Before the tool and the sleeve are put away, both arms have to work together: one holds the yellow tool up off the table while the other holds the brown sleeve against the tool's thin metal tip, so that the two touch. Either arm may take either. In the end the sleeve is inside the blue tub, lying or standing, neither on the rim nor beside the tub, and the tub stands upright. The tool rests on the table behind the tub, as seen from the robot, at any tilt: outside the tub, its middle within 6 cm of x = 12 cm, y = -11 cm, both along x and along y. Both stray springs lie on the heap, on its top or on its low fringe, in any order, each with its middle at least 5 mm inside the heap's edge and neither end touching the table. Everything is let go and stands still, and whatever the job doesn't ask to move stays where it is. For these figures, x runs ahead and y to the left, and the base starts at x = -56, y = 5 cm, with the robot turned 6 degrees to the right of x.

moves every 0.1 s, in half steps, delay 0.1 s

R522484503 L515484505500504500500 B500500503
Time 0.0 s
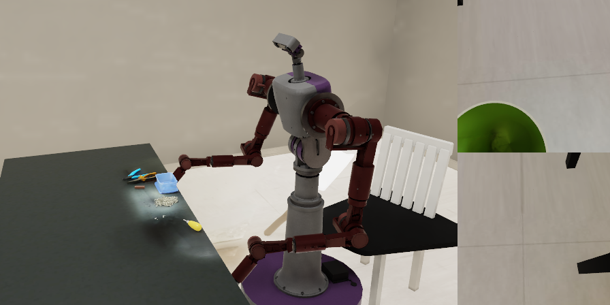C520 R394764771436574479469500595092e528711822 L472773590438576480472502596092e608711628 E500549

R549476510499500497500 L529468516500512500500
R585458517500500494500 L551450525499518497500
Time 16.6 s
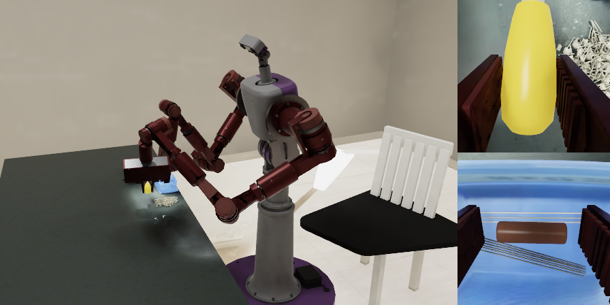C520 R428694705482598493465500594051e477692752 L418686667490587549598499522025e493670596 E500549

R460412552485500539500 L483510547492494498490
R440438581487498534500 L472518579484490497490
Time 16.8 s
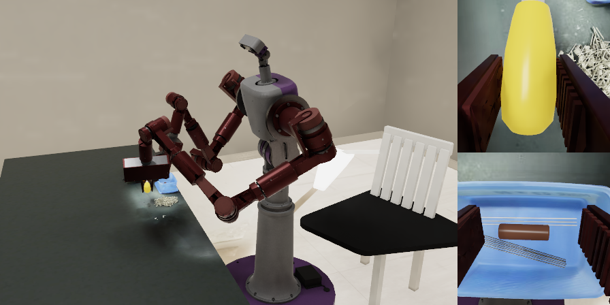C520 R424683709466593487465500593051e473693755 L416687671489588547597499524025e491668600 E500549

R425470599489498526500 L464524602478488495490
R421484604492500523500 L473532580484492497490
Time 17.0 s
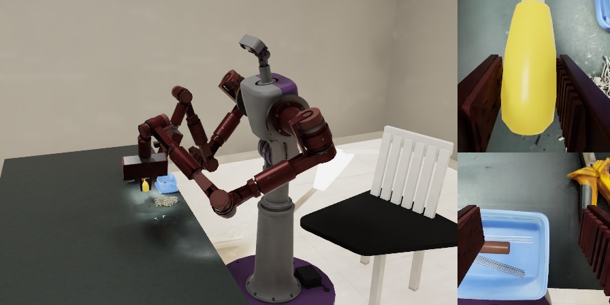C520 R419679717459590483463500593051e470694760 L413689679489591541596499528025e488666605 E500549

R426486602493498521500 L484540547490496499490
R448490575495498515500 L492544523494498498490e494490506
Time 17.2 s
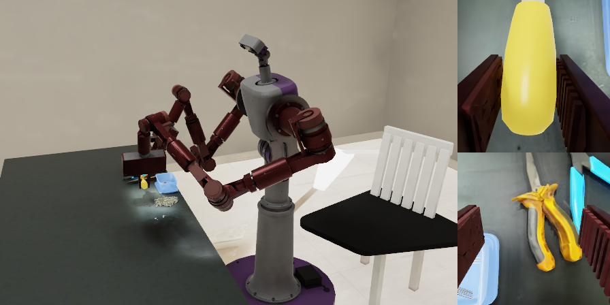C520 R410677728452585481463500593051e468697768 L410692687488593536595500530025e484663612 E500549

R467494550497500510500 L497542510496498499490e499494491
R484498522 L499532502
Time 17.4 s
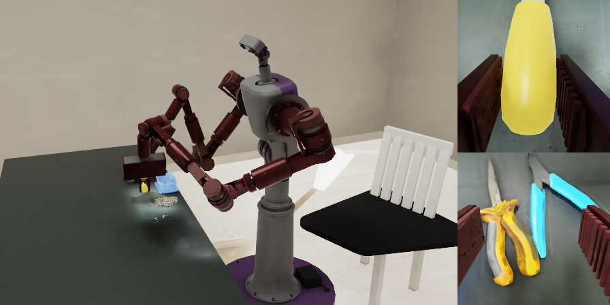C520 R405676736447582478462500593051e467699775 L410698690490593534595500530025e484662613 E500549

R496500507 L500520500
L500508500500500500516
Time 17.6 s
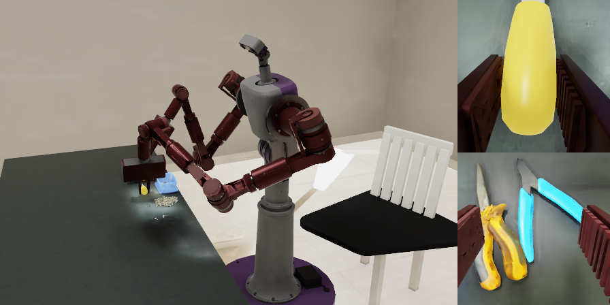C520 R404676738446582479463500593051e467699776 L410699690489593534595500531025e484663612 E500549

L500502500500500500516e497492495
L500502500500500500506e496492492
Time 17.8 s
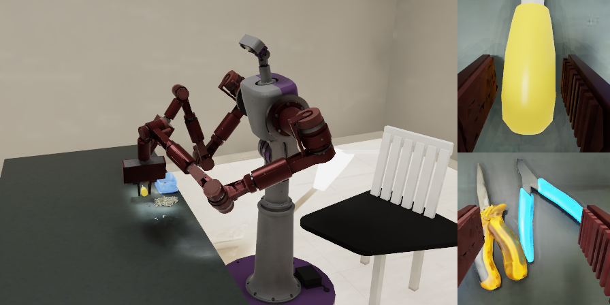C520 R404676738446582479463500593051e467699776 L410700690489593534595500531037e484663612 E500549

hold
hold
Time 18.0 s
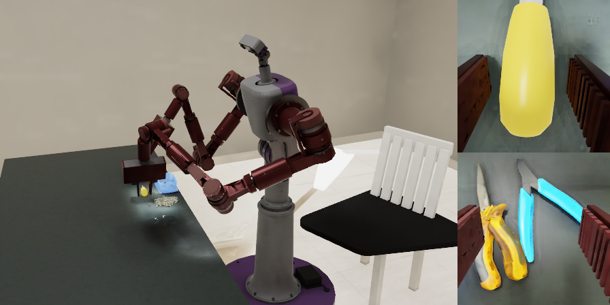C520 R404676738446582479463500593051e467699776 L410700690489593534595500531040e484662611 E500549

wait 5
L501472496497494497500
L502446492493488496500
